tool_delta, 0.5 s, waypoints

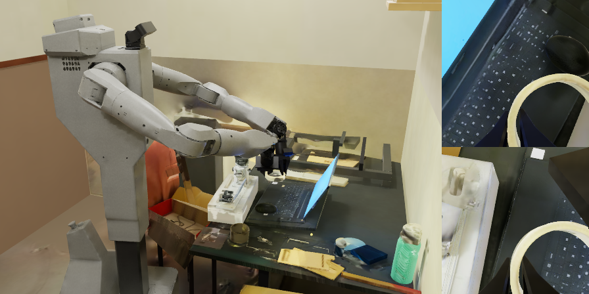R 212 769 1748, 5 86 51, 99 0 -11, 11. L 292 768 1744, 8 86 -51, -99 0 -16, 11. Camera 933, 0 34 94, 100 0 0

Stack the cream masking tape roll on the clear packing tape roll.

R500500500500500500492 L500500500500500500526
